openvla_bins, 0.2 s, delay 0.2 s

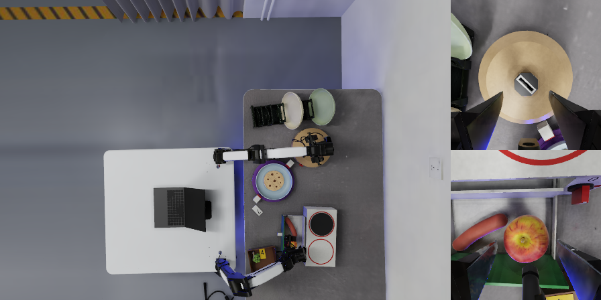R 345 512 1928, 26 -8 96, -3 100 9, 81. L 454 -10 1857, 24 -7 97, 29 96 0, 63. Camera 2005, -1 0 -100

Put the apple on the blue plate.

129 128 132 128 128 128 237 128 128 128 128 128 128 186
